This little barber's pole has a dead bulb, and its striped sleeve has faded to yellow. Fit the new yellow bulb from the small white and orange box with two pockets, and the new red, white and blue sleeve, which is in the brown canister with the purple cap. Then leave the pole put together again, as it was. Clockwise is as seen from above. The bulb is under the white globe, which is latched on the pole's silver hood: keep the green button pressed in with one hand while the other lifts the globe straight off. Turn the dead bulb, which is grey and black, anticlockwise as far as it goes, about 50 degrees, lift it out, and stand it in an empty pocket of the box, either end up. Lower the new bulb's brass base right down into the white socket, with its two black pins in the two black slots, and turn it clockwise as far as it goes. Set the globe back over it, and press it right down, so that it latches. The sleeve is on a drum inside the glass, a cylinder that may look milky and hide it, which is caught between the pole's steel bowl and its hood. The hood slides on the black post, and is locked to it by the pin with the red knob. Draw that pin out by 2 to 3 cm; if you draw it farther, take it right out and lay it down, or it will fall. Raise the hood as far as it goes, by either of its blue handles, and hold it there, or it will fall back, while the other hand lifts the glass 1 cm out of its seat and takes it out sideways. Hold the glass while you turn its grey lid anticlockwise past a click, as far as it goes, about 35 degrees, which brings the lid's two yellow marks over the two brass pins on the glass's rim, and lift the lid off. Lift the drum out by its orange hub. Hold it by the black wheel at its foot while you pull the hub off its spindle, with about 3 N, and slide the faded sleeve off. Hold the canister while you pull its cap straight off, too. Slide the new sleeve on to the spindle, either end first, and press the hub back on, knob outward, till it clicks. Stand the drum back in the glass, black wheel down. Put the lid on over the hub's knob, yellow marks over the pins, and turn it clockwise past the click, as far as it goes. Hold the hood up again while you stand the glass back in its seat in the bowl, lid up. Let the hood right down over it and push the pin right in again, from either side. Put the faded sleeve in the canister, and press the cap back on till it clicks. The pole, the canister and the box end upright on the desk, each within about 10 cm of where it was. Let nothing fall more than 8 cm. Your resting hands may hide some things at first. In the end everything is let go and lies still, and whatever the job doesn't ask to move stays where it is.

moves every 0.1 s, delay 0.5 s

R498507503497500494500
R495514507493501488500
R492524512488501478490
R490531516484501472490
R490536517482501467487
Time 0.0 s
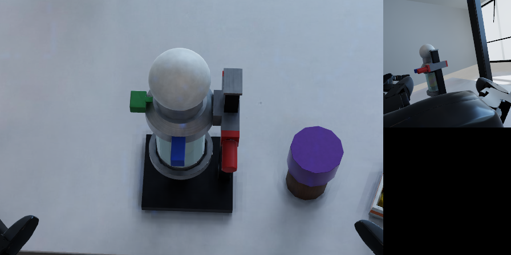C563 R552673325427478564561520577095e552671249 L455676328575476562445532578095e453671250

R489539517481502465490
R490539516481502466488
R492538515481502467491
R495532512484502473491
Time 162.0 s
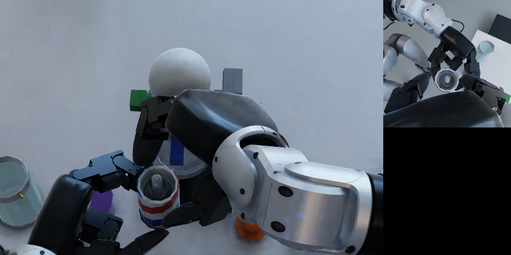C563 R496656320446582478459498591052e555627295 L493673319598516507493502600034e463673253

R523473507500503501507
R535495506499509504506
R541520503498514506506
R545536504498517508505
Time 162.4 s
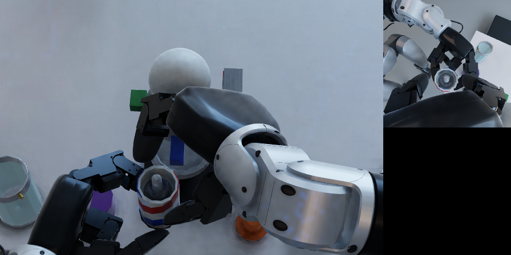C563 R497654321446581478460497591054e557626294 L493673319598516507493502600034e463673253

R543534506501516508505
R542532510502516508505
R542531513502517508505
R543532517502518508505
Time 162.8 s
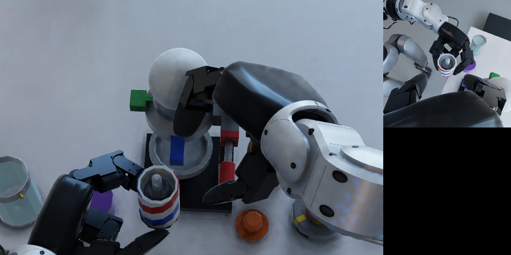C563 R510653323441579483471499596056e565625288 L493673319598516507493502600034e463673253

R545534518502519507505
R545533518502519507505
R546533518501518506505
R538526515501515505505
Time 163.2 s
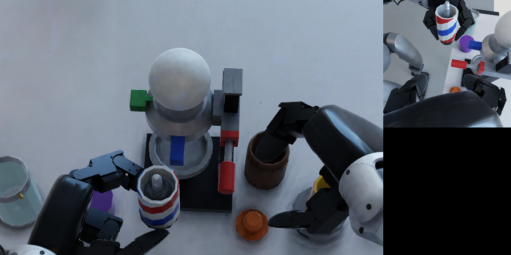C563 R526668324432573495493500600056e574633277 L493673319598516507493502600034e463673253

R530521512501512504505e497517494
R518512506500507502505e498512496
R509504504501503501505
R504499502501500500505
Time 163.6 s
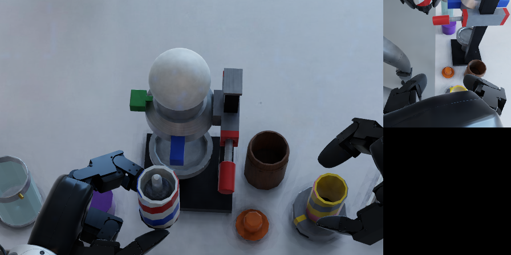C563 R542681329427567513517500599057e577638271 L493673319598516507493502600034e463673253

R501500499500500500505
R501501498499500500505
R501501498
hold
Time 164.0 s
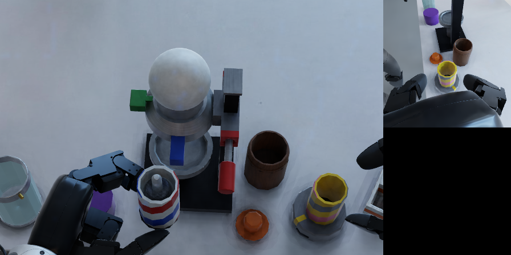C563 R550686332427565521527500596057e576643269 L493673319598516507493502600034e463673253

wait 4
R495504501
R489509502
R485513503
R486513504
R487512505
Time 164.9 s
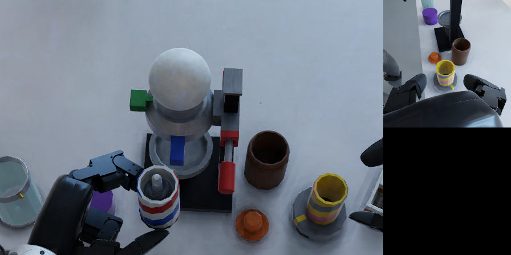C563 R550686332427565521527500596057e576643270 L493673319598516507493502600034e463673253

R488511504
R493507503
R497503502
R500500502501500499460
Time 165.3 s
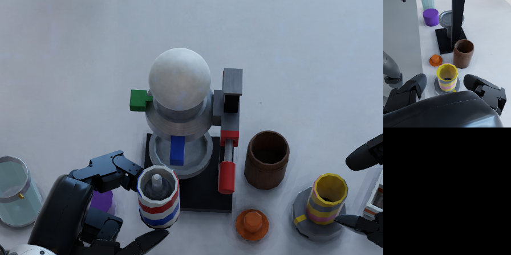C563 R545690332426564520527502596057e574646271 L493673319598516507493502600034e463673253

R499500502501499499460
R499500502501499499460
R498500502501499499467
R498500501501500500467
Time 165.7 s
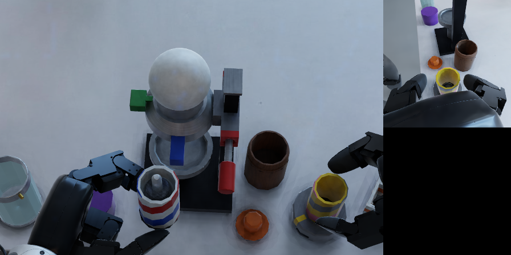C563 R542693333426564520528502596057e572648272 L493674319598516507493502600034e463673253

R499500501501500500467
hold
hold
hold
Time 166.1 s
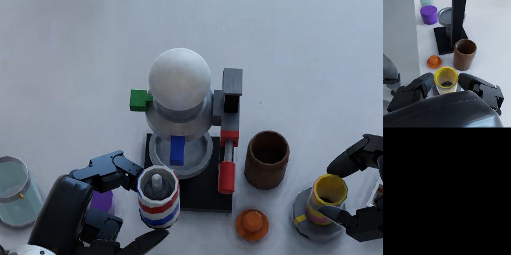C563 R542693333427565520527501596036e572648272 L493674319598516507493502600034e463673253

hold
R500489500
R500478500
R493467503499499499490
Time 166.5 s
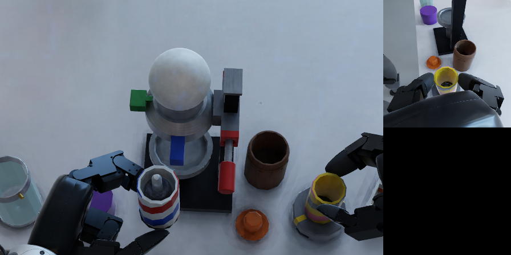C563 R542693333427565521527500596036e572648273 L493674319598516507493502600034e463673253

R488462508499498497490
R477462516498497493490
R471464522497496489490
R466481525496496487490
R468500525494497487490
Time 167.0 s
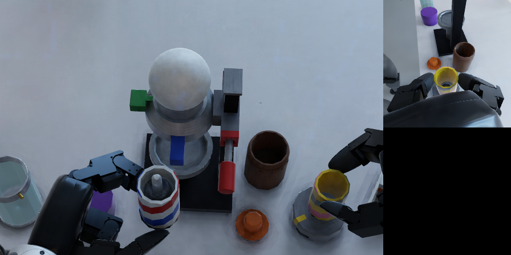C563 R542687334427566520527500596036e572645275 L493674319598516507493502600034e463673253

R481513520496500489490
R493516515498501492490
R502511508499502496490
R501502505
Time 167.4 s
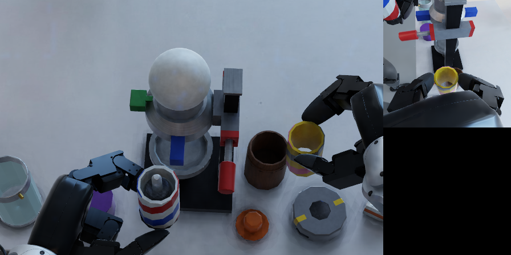C563 R530673342432572515519498598036e567640283 L493674319598516507493502600034e463673253

R501497503
R499496502
R499496502
R498496502
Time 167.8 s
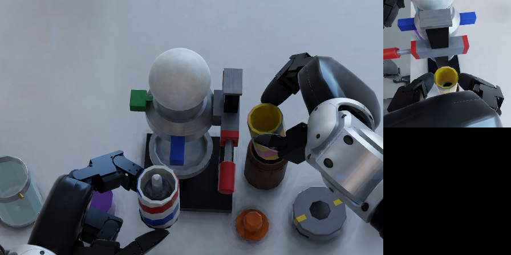C563 R524678347440579511519501598036e558640291 L493674319598516507493502600034e463673253

R499498501
hold
hold
hold
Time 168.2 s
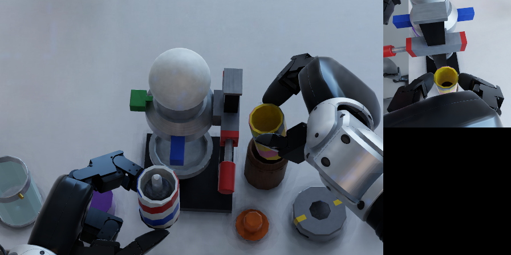C563 R525678348440579511519501598036e557640291 L493674319598516507493502600034e463673253

R501502500
R501504500498500500490
R502506500
R502509500
R501508500
R501509499
R500508498
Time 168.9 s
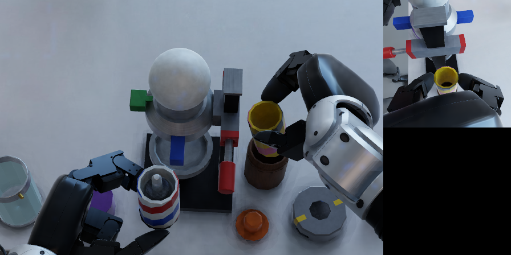C563 R525678348440579511519500598036e557640291 L493674319598516507493502600034e463673253

R498506499
R497505499
R498504500
R502504499500500505490
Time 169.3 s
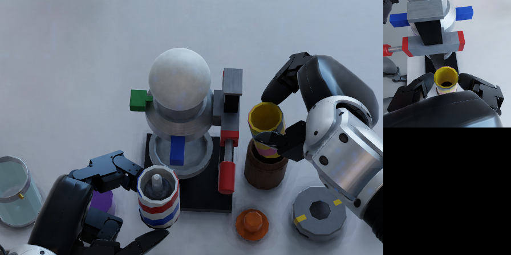C563 R525680348440579511519501598036e556640291 L493674319598516507493502600034e463673253

R506505499501500510490
R505504498501500510490
R504502499501500511490
R506502499501501512490
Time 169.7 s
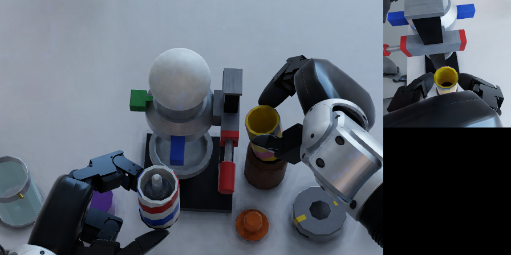C563 R524681348440579510519502598036e556641291 L493674319598516507493502600034e463673253

R506502499500501511490
R504503500500501507490
R502506500500500505490
R502506499500501503490
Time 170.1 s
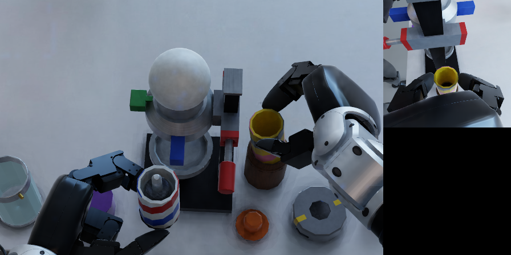C563 R525682348432573511518502598036e558643289 L493674319598516507493502600034e463673253

R501507499
R500508499
R500508499
R501510499
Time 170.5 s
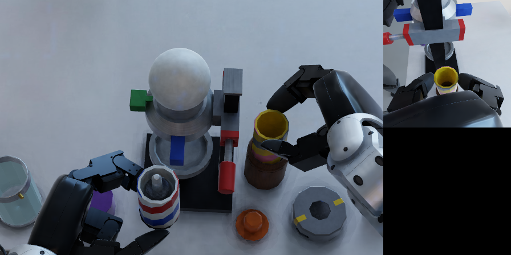C563 R527683348426566512518502598036e559645288 L493674319598516507493502600034e463673253

R501511498
R501510498
R501510498
R500511498
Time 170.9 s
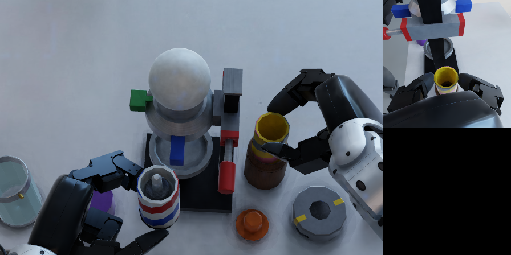C563 R527685348425565513518502598036e559646287 L493674319598516507493502600034e463673253

R501510498
R501510498
R501511498
R501511497
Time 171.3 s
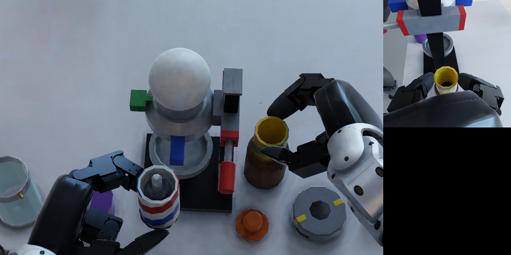C563 R527687348425565513519501598036e558647287 L493674319598516507493502600034e463673253

R501508497
R500505497
R500504497
R500504498
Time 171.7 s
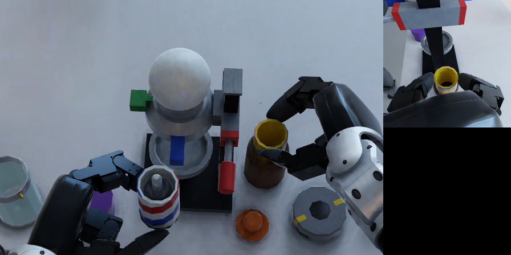C563 R527690348425565513519501598036e557648287 L493674319598516507493502600034e463673253

R500504498
R500503498
R500502498
hold
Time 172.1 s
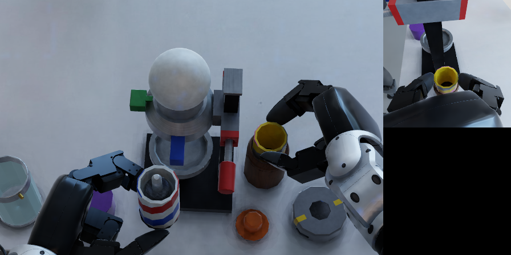C563 R527691348425565514519501598036e556648287 L493674319598516507493502600034e463673253

hold
hold
hold
hold
